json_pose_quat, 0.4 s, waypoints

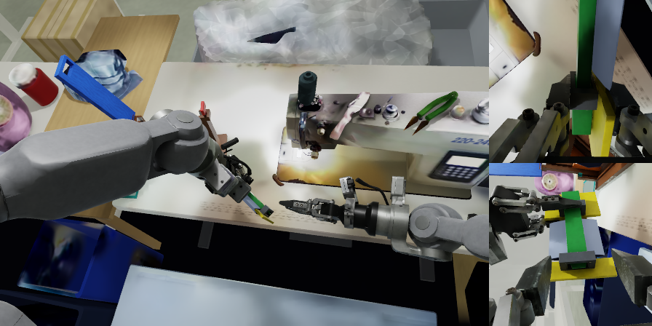R 398 38 157, 18 97 -15, 18 -18 -97, 58. L 450 153 144, 14 -16 -98, -71 67 -22, 25. Camera 154 -2 870, 44 18 -88, 8 -98 -16
{"right": {"position": [0.398, 0.038, 0.157], "rotation": [0.638, -0.759, -0.013, -0.129], "gripper": 0.058}, "left": {"position": [0.450, 0.153, 0.144], "rotation": [0.034, -0.392, 0.913, -0.104], "gripper": 0.025}}

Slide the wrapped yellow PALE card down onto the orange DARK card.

{"right": {"position": [0.414, 0.056, 0.172], "rotation": [0.617, -0.753, -0.069, -0.218], "gripper": 0.063}, "left": {"position": [0.481, 0.199, 0.183], "rotation": [0.029, -0.486, 0.870, -0.077], "gripper": 0.000}}
